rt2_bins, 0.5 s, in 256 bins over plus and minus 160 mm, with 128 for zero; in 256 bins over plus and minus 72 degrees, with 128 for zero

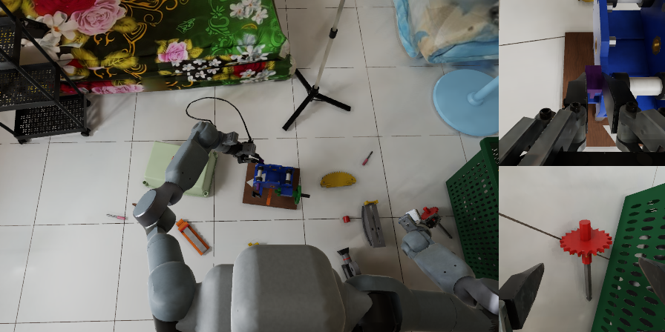R 296 -690 128, 43 -55 -72, 35 -63 69, 86. L 532 1 193, -9 -71 -69, -99 13 0, 13. Camera 59 51 1515, 32 0 -95, 0 -100 0

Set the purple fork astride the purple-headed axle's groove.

0 128 128 128 128 128 128 35 128 128 124 128 128 128 255
